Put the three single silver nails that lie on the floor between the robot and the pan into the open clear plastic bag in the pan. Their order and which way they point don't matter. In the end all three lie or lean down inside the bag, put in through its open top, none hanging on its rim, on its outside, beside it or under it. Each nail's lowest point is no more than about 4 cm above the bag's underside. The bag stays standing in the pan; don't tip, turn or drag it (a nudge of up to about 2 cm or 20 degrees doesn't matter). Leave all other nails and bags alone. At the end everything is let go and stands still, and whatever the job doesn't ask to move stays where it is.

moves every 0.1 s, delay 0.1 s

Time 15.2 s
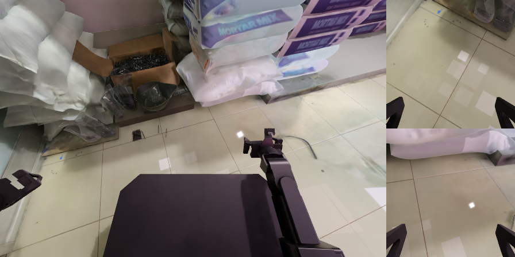C560 R573626313509552585599487498099e579600195 L364605259459583537568501573099e418581173

B521494486
B521494487
B520494487
B520494487
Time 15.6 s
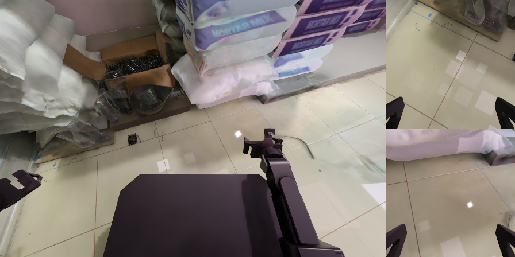C561 R573633312508552585599487498099e580607194 L364612256459583537568501574099e418588171

B520494487
B520494487
B520494487
B520494487
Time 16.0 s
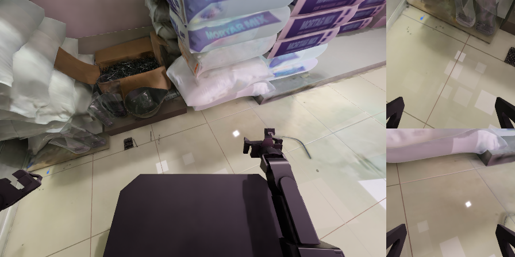C560 R573627312508552585599487498099e580601194 L364606257459583537568501574099e418582171

B520494486
B521494486
B521494486
B521494487
